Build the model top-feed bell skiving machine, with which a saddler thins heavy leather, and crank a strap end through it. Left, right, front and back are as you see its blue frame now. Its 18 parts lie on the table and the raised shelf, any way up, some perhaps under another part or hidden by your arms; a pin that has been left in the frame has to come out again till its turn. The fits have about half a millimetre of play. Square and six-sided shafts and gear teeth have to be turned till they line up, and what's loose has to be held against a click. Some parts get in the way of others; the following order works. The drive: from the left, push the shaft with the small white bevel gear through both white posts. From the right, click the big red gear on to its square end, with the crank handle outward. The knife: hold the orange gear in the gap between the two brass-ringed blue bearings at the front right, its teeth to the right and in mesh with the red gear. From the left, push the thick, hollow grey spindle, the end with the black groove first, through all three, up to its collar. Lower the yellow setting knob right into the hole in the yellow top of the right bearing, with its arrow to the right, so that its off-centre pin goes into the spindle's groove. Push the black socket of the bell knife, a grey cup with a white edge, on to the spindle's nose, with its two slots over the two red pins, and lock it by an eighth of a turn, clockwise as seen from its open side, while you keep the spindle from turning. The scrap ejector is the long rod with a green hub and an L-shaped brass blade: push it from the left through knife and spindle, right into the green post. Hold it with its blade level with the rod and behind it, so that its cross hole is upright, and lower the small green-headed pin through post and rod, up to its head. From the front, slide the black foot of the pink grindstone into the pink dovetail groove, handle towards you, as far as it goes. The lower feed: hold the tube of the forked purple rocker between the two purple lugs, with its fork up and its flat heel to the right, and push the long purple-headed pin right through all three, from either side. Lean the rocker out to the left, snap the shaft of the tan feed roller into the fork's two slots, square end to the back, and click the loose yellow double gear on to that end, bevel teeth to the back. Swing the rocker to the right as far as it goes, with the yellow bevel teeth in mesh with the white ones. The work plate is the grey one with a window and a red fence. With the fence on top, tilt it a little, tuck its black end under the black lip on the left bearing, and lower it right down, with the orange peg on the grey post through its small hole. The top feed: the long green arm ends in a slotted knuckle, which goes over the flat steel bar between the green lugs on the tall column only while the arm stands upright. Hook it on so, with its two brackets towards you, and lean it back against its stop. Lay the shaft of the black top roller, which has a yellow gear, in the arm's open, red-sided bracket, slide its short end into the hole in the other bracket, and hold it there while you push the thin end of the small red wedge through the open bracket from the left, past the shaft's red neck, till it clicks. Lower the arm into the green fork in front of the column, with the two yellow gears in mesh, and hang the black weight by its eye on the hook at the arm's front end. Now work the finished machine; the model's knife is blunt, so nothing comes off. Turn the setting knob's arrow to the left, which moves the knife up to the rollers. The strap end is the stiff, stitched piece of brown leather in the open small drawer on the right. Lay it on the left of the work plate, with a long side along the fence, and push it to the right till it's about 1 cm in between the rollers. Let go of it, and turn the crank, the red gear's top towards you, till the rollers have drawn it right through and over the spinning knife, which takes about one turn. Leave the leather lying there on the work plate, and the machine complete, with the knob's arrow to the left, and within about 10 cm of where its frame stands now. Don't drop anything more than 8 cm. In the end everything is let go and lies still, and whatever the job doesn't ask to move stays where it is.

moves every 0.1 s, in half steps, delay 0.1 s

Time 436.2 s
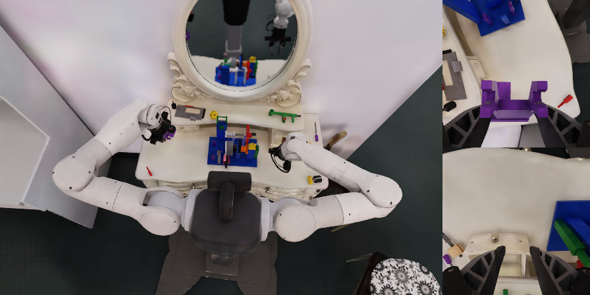C562 R574778390502594534400499508035e626700312 L438756402511598518467521408045e391685322

R529508514
R529508512
R529508512502502500500
R527508512
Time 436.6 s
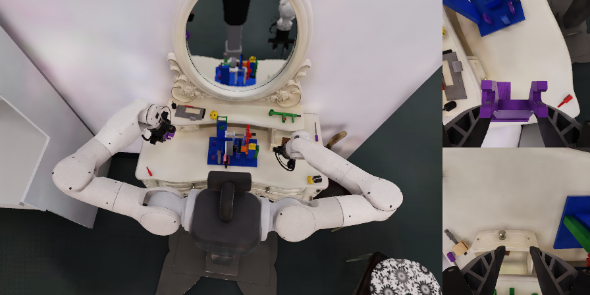C562 R580779393502593536400499508035e626701310 L438756402511598519467521408045e391684322

R527510512 Le504488498
R523508510 Le504488498
R525510510
R525512510
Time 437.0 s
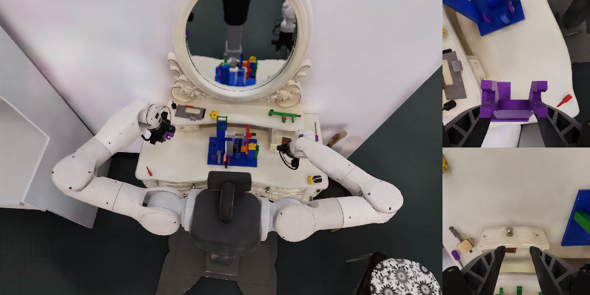C562 R584780396502593536400499508035e626702308 L438756402510598518468521408045e391683321

R527512512502502500500
R527512512
R527512512
R527512512
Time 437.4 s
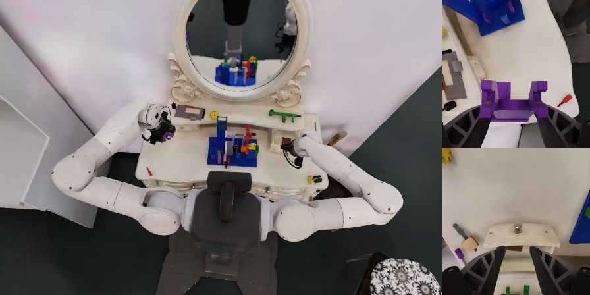C562 R589782399502593537400498509035e627703308 L438756402511598519467521408045e391683321

R527512512
R523510510
R523510510500500498500
R525510512
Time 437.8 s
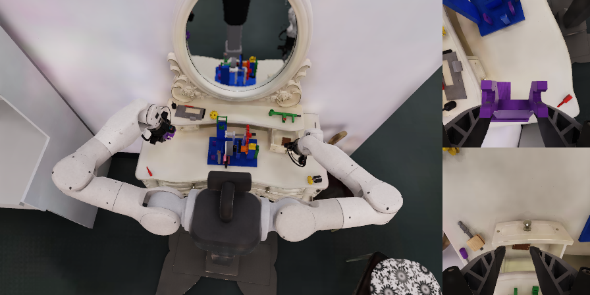C562 R594783401502593538400499510035e627703308 L438756402511598519467521408045e391683321

R525512512500500498500
R525512512
R525512512502500500500
R527512512
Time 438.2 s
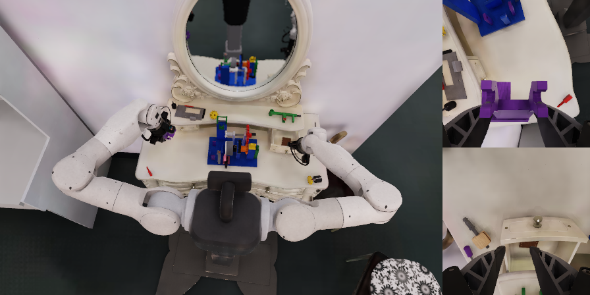C562 R598785404503592539400499510035e626702309 L438756402511598519467521408045e391683321

R527512512 Le504490498
R525510508 Le504488498
R523510510
R525512512500502500500
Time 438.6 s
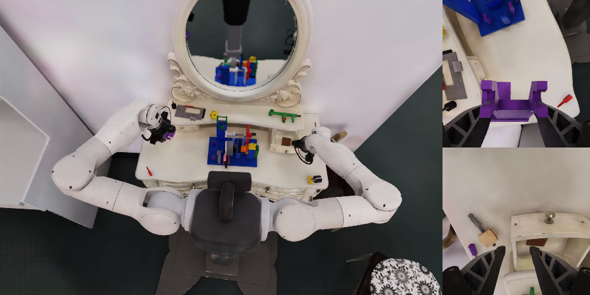C562 R603786406502592539401498510035e626702309 L438756402511598519467521408045e392682321

R527512512
R527512512
R525510514
R525512512502500498500
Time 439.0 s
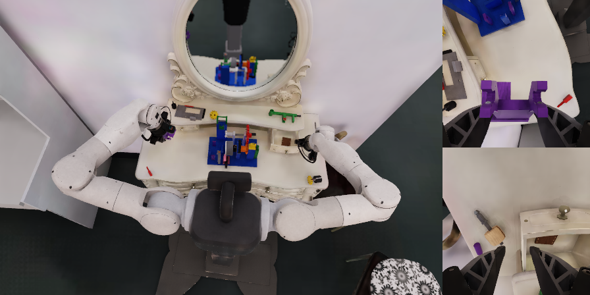C562 R609788409502592540401498511035e626702311 L438756402511598519467521408045e392682321

R527512512
R523512510
R523510512
R525510512
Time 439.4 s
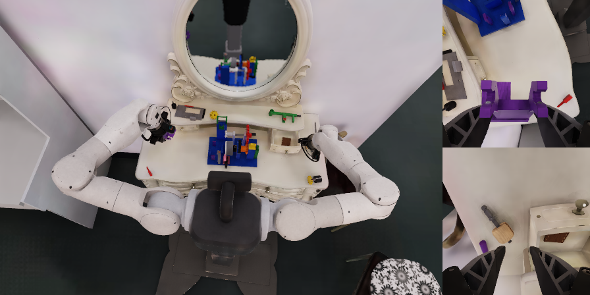C562 R613790412503591541401498511035e626702313 L438756402511598519467521408045e392682321

R527510512
R527510512502500498500
R527512514
R525512512
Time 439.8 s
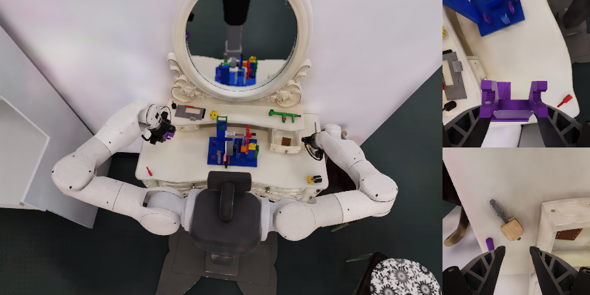C562 R619792414503591542401498511035e625701315 L438756402511598519467521408045e392682321

R525510514
R523510512
R523510510500502500500
R521510508
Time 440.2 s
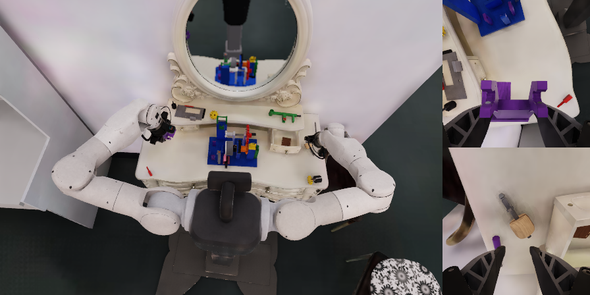C562 R622793417503591542401498511035e624701318 L438756402511598519467521408045e392682321

R519508508
R515508507
R515508507502500498500
R513508507
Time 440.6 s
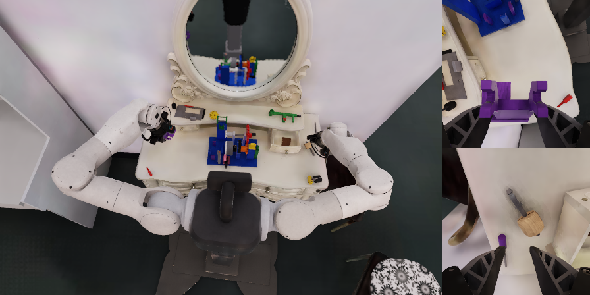C562 R626794419503590543401498512035e624701320 L438756402511598519467521408045e392682321

R510506505
R510504505
R510506505
R508506505
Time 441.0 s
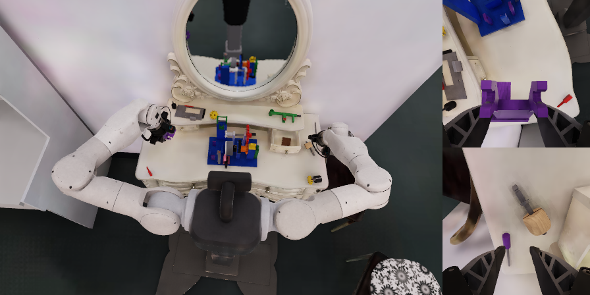C562 R628795420504590543401498512035e623701321 L438756402511598519467521408045e392682321

R508506503
R508504503
R508504503
R508504505
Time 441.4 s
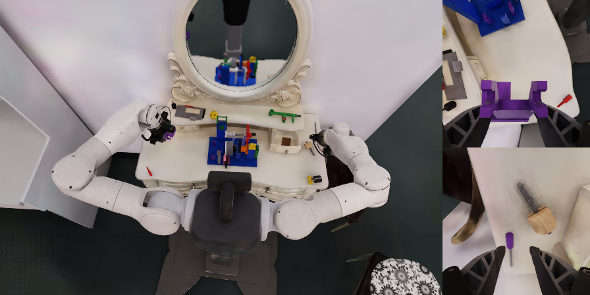C562 R630795420504590543401498512035e623701322 L438756402511598519467521408045e392682321

R508506505
R508506503
R508506503
R508504503
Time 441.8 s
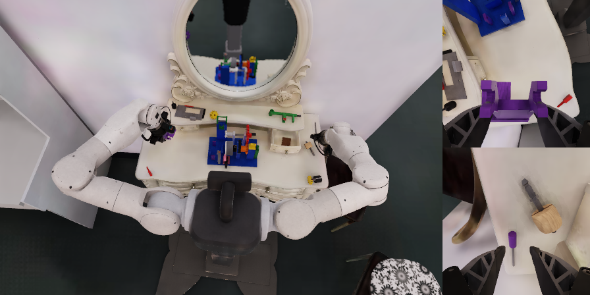C562 R631796421504590543401498512035e622701323 L438756402511598519467521408045e392682321

R506504503
R504504502
hold
hold
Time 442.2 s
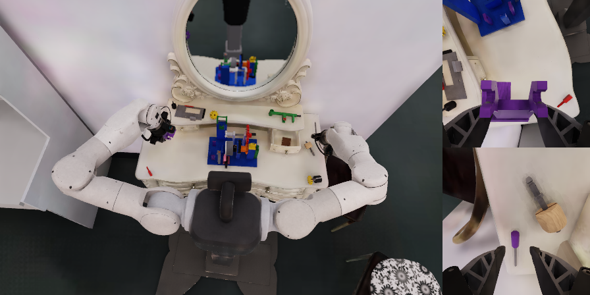C562 R632796422504590543401498512035e622701325 L438756402511598519467521408045e392682321

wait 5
R500510504502500500500
R501520508
R500526506
R500524506
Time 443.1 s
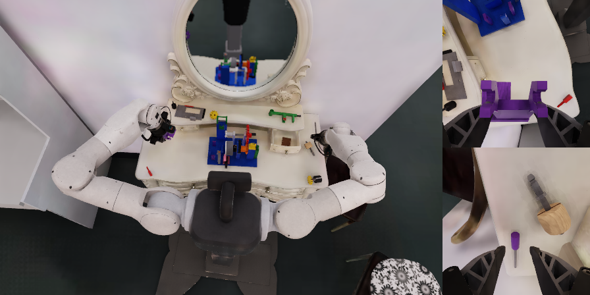C562 R632800423504590544401499512035e621702326 L438756402511598519467521408045e392682321

R500520504500498500500
R500518504
R502514502
R502512504
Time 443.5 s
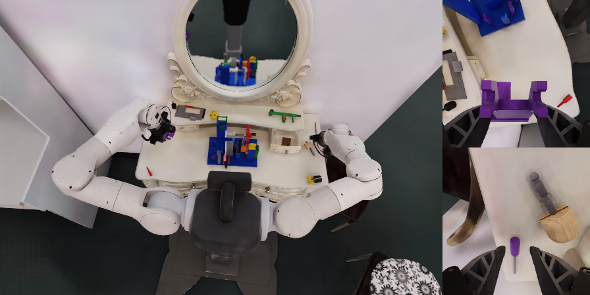C562 R632803424504590544401499511035e620703329 L438756402511598519467521408045e392682321

R500512504
R500512504
R500510504
R500510506
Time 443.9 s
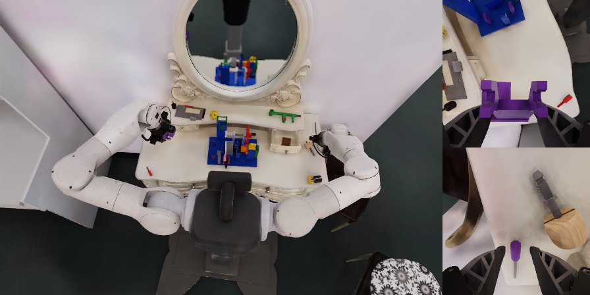C562 R633805425504590544401499511035e619704331 L438756402511598519467521408045e392682321

R500508504
R498508504
R499508506
R499508506
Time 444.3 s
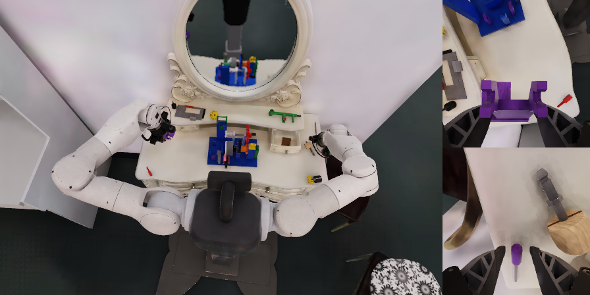C562 R633807426504590544401499511035e618705333 L438756402511598519467521408045e392682321

R500506506
R499506506
R499506506
R498508504
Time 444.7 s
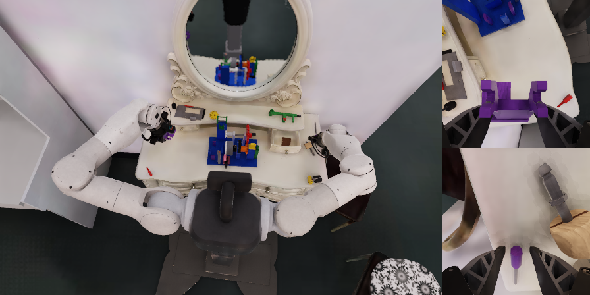C562 R633809426504590544401499511035e617706334 L438756402511598519467521408045e392682321

R500508504
R498504504
hold
hold
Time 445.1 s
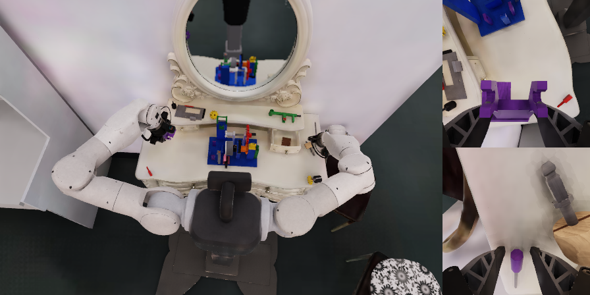C562 R633810427504590543401499511035e617707335 L438756402511598519467521408045e392682321

R498498502500500502465
R498498502500500502465
R500500500500500500479
R500500500500500500486
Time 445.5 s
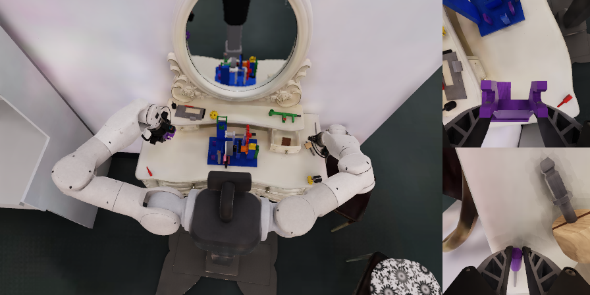C562 R633810427503590544401498511015e617706335 L438756402511598519467521408045e392682321

R500500500500500500486
R500500500500500500486
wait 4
R500472500
R500444500
R492428495500508504490
R479430486499516506490
